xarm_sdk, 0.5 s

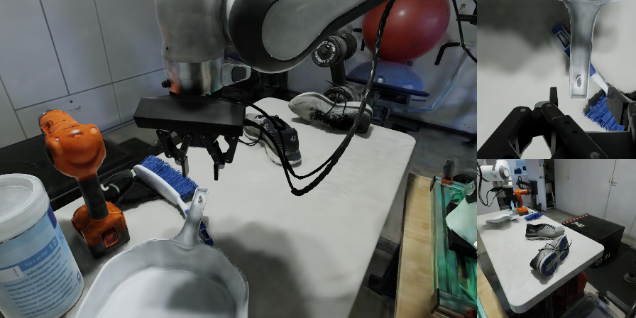R 559 405 138, 1 -4 -100, 92 39 0, 56. Camera 291 750 451, 40 -74 -54, -87 -50 3
arm.set_servo_cartesian([558.5, 404.7, 137.8, -179.8, 2.4, 113.0])
arm.set_gripper_position(534)

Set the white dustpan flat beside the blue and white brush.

arm.set_servo_cartesian([562.3, 418.1, 127.8, -179.6, -0.2, 111.8])
